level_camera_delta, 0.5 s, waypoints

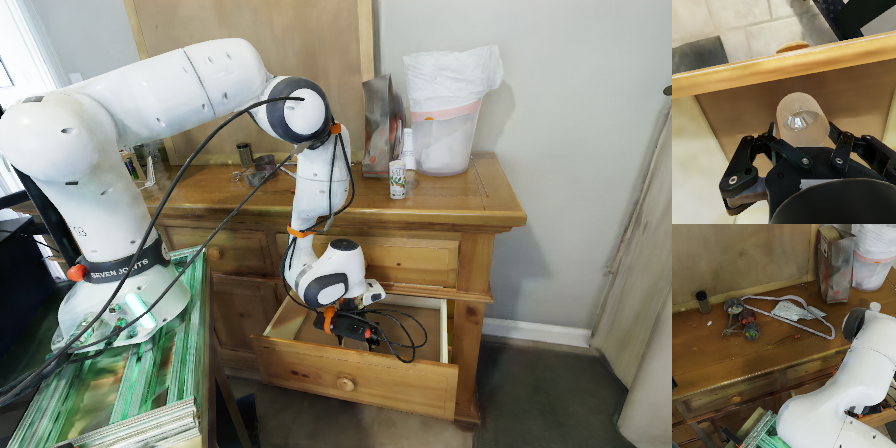R -17 737 662, 1 100 1, -90 0 43, 87. Camera 349, -5 46 89, 99 10 0

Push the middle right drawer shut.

R491384479503499501483
